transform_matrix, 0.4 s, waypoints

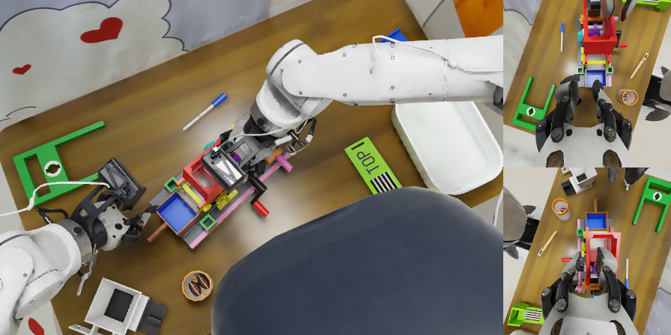R 355 -3 190, -20 66 -72, 95 31 3, 27. L 364 148 198, 23 -67 -71, -94 -33 0, 22. Camera 179 25 1030, 20 -9 -98, -42 -91 0
right matrix: -0.245 0.949 -0.200 0.355 0.678 0.315 0.664 -0.003 0.693 0.027 -0.720 0.190; gripper: 0.027
left matrix: 0.234 -0.945 0.230 0.364 -0.667 -0.328 -0.669 0.148 0.707 0.003 -0.707 0.198; gripper: 0.022

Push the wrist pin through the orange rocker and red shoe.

right matrix: -0.278 0.954 -0.115 0.397 0.763 0.292 0.576 -0.025 0.583 0.073 -0.809 0.225
left matrix: 0.234 -0.945 0.230 0.364 -0.666 -0.328 -0.670 0.148 0.708 0.003 -0.706 0.198
